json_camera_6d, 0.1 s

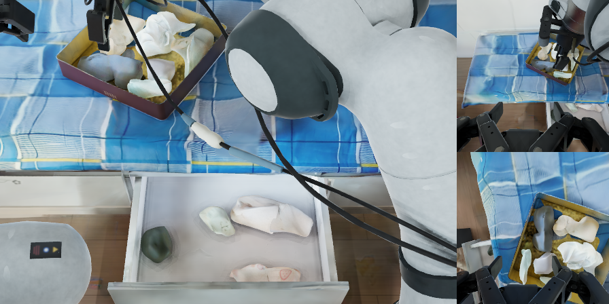R -226 -229 991, -10 57 82, 17 -80 57, 87. L -333 -166 731, 1 10 99, 100 2 -1, 89. Camera 851, 0 -57 -82
{"right": {"position": [-0.226, -0.229, 0.991], "rotation": [-0.981, -0.193, 0.016, 0.167, -0.801, 0.575], "gripper": 0.087}, "left": {"position": [-0.333, -0.166, 0.731], "rotation": [0.018, -0.995, 0.100, 1.000, 0.017, -0.009], "gripper": 0.089}}

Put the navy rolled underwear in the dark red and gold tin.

{"right": {"position": [-0.200, -0.213, 0.956], "rotation": [-0.985, -0.164, 0.047, 0.161, -0.796, 0.584], "gripper": 0.089}, "left": {"position": [-0.333, -0.166, 0.731], "rotation": [0.018, -0.995, 0.100, 1.000, 0.017, -0.009], "gripper": 0.089}}
